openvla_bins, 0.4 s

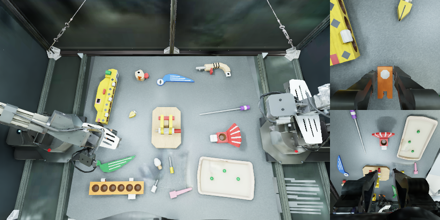R 294 32 529, -28 29 91, 3 95 -30, 24. L -221 92 794, 10 8 99, 92 38 -13, 23. Camera 828, 0 -32 -95

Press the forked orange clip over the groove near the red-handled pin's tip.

128 128 128 128 128 128 106 143 130 123 128 115 91 0
